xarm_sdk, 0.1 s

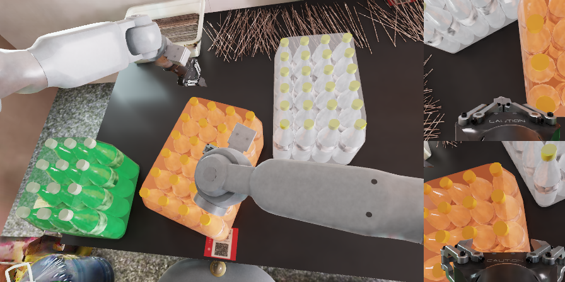R 417 -101 216, 46 11 -88, -37 -88 -30, 100. L 689 11 204, 22 -30 -93, -88 36 -32, 0. Camera 154 -211 858, 43 23 -87, 11 -97 -21
right.set_servo_cartesian([416.9, -100.5, 215.5, -161.2, -21.1, -29.6])
right.set_gripper_position(841)
left.set_servo_cartesian([689.5, 10.6, 204.2, -161.0, -10.7, -116.1])
left.set_gripper_position(0)

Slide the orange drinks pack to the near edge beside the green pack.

right.set_servo_cartesian([418.5, -103.4, 213.4, -161.4, -21.3, -29.9])
right.set_gripper_position(850)
left.set_servo_cartesian([693.4, 7.8, 202.5, -160.0, -11.1, -116.4])
